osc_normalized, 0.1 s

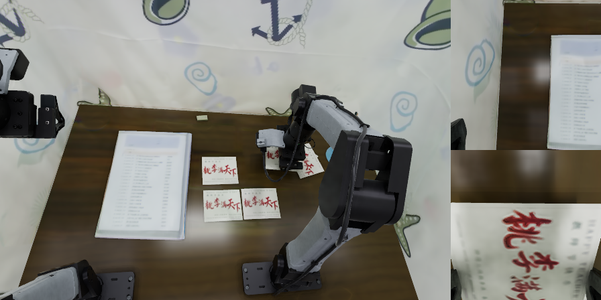R 327 -283 47, 2 -1 -100, 99 -11 2, 89. L 269 276 309, 46 1 -89, 0 -100 -2, 98. Camera -3 -5 706, 47 -14 -87, -7 -99 12

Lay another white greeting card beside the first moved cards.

[-0.021, 0.076, -0.008, -0.001, 0.001, 0.027, -0.68, 0.000, 0.000, 0.000, 0.000, 0.000, 0.000, -1.00]
